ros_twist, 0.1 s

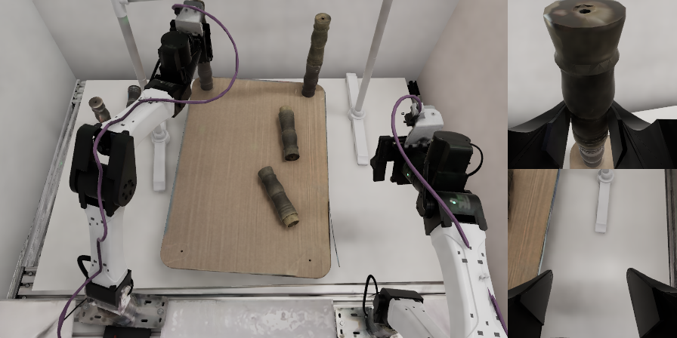R 306 -294 256, 85 12 -51, 14 -99 -1, 80. L 631 167 287, 99 -10 -3, -10 -99 1, 36. Camera -141 -3 961, 50 1 -87, 5 -100 1

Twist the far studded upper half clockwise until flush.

right_twist: {linear: {x: 0.000, y: 0.000, z: 0.000}, angular: {x: 0.00, y: 0.00, z: 0.00}}
right_gripper: {position: 0.080}
left_twist: {linear: {x: -0.004, y: 0.008, z: 0.000}, angular: {x: 0.00, y: 0.00, z: 0.00}}
left_gripper: {position: 0.029}
